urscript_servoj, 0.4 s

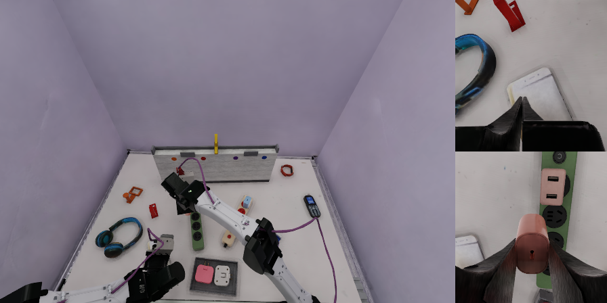R joints 55 138 136 -61 17 37, 340 128 128, 48 20 -85, 25 -96 -9, 29. L joints -64 61 13 -12 -69 -33, 203 235 70, 91 25 -33, 11 -91 -40, 0. Camera -46 -24 880, 69 -1 -72, 1 -100 3
servoj([0.9596, 2.4018, 2.3680, -1.0650, 0.2884, 0.6388]) # right
rq_move(170) # right
servoj([-1.1175, 1.0642, 0.2301, -0.2168, -1.1961, -0.5722]) # left
rq_move(255) # left

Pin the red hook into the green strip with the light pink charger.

rq_move(255) # right
servoj([-0.7260, 1.3097, 0.0973, 0.7133, -1.0659, -0.2923]) # left
